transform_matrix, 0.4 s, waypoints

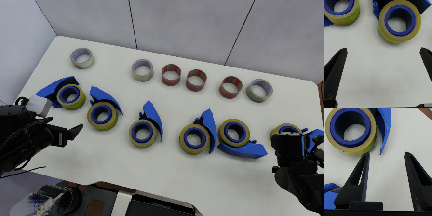R 274 -368 106, 49 -56 -66, -73 -68 4, 46. L 206 332 158, 69 0 -73, 0 -100 1, 97. Camera 77 8 690, 41 10 -91, 23 -97 0
right matrix: 0.473 -0.732 0.490 0.274 -0.468 -0.680 -0.564 -0.368 0.746 0.037 -0.665 0.106; gripper: 0.046
left matrix: 0.727 0.000 0.686 0.206 0.005 -1.000 -0.004 0.332 0.686 0.006 -0.727 0.158; gripper: 0.097

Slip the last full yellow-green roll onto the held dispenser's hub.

right matrix: 0.596 -0.492 0.634 0.251 -0.336 -0.870 -0.360 -0.358 0.729 0.001 -0.685 0.131; gripper: 0.097
left matrix: 0.726 -0.003 0.688 0.207 0.000 -1.000 -0.004 0.331 0.688 0.003 -0.726 0.158
